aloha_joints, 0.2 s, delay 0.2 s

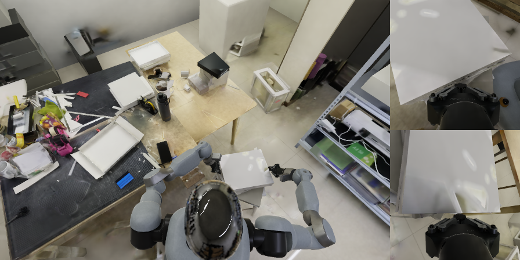R joints -55 39 9 62 -33 37 -33, 509 -438 -80, 51 42 -75, 77 17 62, 0. L joints 26 -79 31 -61 13 24 67, 442 -109 -81, -13 -45 -88, -98 22 4, 0. Camera -92 35 1283, 55 4 -84, 6 -100 0
[0.448, -1.377, 0.547, -1.073, 0.219, 0.426, 1.170, 0.00, -0.968, 0.674, 0.155, 1.082, -0.579, 0.643, -0.567, 0.00]

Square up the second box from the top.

[0.450, -1.382, 0.542, -1.086, 0.189, 0.436, 1.166, 0.00, -0.946, 0.694, 0.137, 1.070, -0.584, 0.677, -0.562, 0.00]
